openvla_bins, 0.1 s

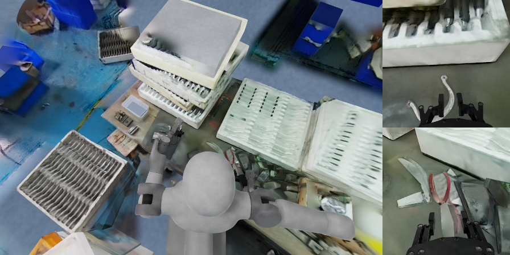R 304 278 1222, -14 -57 81, 99 -15 7, 42. L -87 15 1367, 30 -34 89, 87 48 -11, 22. Camera 1312, 0 -40 -92

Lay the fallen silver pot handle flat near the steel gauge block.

128 128 128 128 128 128 157 126 129 120 128 128 128 79
